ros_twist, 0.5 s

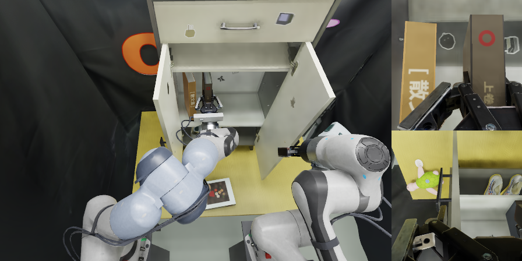R 249 -359 636, 46 2 -89, -1 100 2, 88. L 652 -79 512, 96 0 29, 0 -100 2, 38. Camera -87 -12 1343, 53 0 -85, -3 -100 -2

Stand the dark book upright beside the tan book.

right_twist: {linear: {x: 0.000, y: 0.000, z: 0.000}, angular: {x: 0.00, y: 0.00, z: 0.00}}
right_gripper: {position: 0.087}
left_twist: {linear: {x: 0.003, y: 0.001, z: 0.021}, angular: {x: -0.01, y: -0.05, z: 0.00}}
left_gripper: {position: 0.056}
